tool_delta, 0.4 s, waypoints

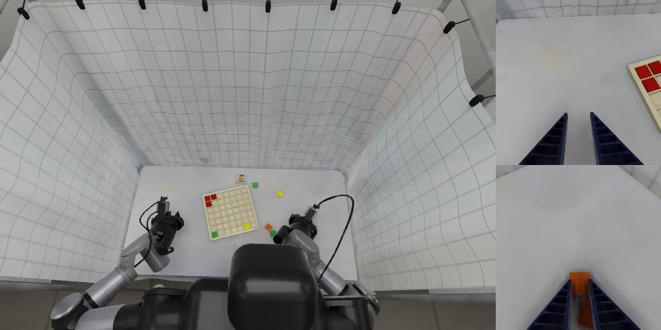R 263 1234 307, 41 70 58, 82 0 -58, 22. L -318 1172 318, 1 71 70, 100 1 -2, 30. Camera 1244, 0 91 42, 100 0 0

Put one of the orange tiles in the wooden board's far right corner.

R511487484500500500490 L500499500500500500499
